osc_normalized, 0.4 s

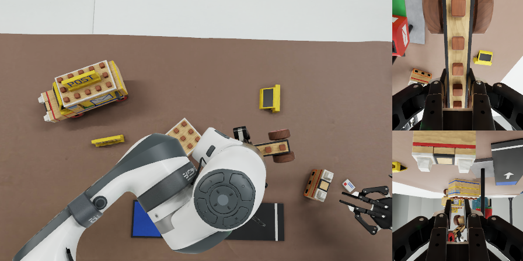R 371 -425 157, 33 79 -51, -93 37 -2, 20. L 492 -133 264, 22 -31 -93, 97 21 16, 32. Camera 450 10 878, 15 -2 -99, 0 -100 2

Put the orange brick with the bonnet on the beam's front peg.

[0.003, -0.116, -0.272, 0.008, 0.032, -0.038, 0.53, 0.017, -0.059, -0.174, 0.132, 0.021, -0.187, 0.99]
